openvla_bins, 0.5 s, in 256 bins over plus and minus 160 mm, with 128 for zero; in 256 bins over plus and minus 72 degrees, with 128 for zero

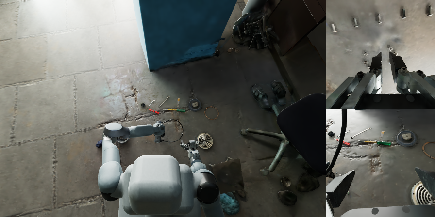R 197 229 1324, -10 -57 82, 99 -14 3, 101. L -33 250 1528, 1 33 94, -99 -13 5, 13. Camera 1554, 0 -33 -94

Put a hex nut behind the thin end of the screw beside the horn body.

128 128 128 128 128 128 255 117 122 132 128 129 130 35
